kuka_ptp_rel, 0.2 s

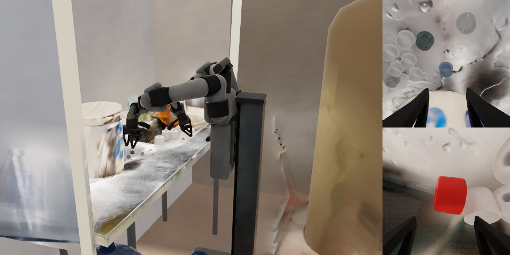R joints -71 58 -88 -85 71 80 -14, 315 -385 -36, -40 -15 -91, 35 -94 0, 65. L joints -82 45 -82 -113 -8 39 -74, 464 114 66, 8 16 -98, -92 39 -1, 41. Torso joints 609. Base. Camera -339 1697 796, 28 -90 -34, -95 -30 0

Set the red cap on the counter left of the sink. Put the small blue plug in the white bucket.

R: PTP_REL {A1 -0.65, A2 -0.72, A3 -2.03, A4 1.08, A5 1.05, A6 -1.53, A7 0.22}
R: GRIP(65.6)
L: PTP_REL {A1 0.31, A2 -0.13, A3 -0.14, A4 0.22, A5 -0.12, A6 0.00, A7 0.17}
L: GRIP(41.3)
